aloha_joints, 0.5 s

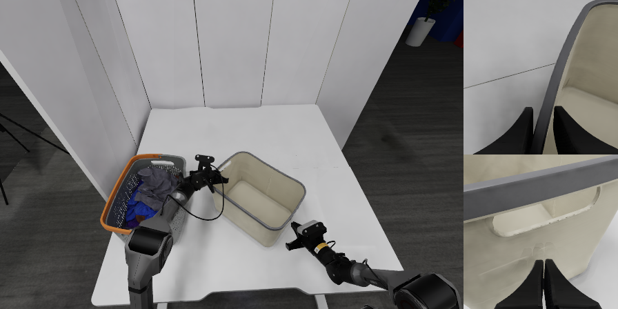R joints 19 83 -13 0 -41 -2, 313 -190 140, 84 33 -43, 37 -93 0, 0. L joints -15 117 -89 -33 19 28, 542 110 189, 69 -38 -62, -38 -91 14, 16. Camera -73 72 968, 68 -3 -73, -5 -100 0
[-0.262, 2.042, -1.560, -0.570, 0.333, 0.483, 0.16, 0.336, 1.447, -0.228, -0.002, -0.718, -0.040, 0.00]

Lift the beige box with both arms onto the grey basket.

[-0.266, 2.045, -1.563, -0.558, 0.341, 0.470, 0.00, 0.333, 1.453, -0.246, -0.004, -0.723, -0.035, 0.00]
